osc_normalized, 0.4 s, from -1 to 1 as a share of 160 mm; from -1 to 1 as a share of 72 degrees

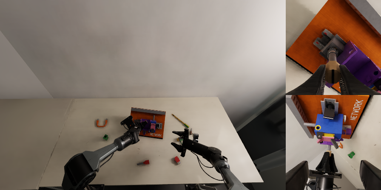R 265 -177 184, 57 70 -43, -67 9 -74, 69. L 358 51 156, 65 -9 -75, 39 -81 43, 20. Camera -52 34 926, 67 -2 -74, -1 -100 2

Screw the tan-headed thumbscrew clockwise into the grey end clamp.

[0.000, 0.000, 0.000, 0.000, 0.000, 0.000, -0.40, 0.026, -0.003, -0.034, 0.000, 0.000, 0.000, 1.00]
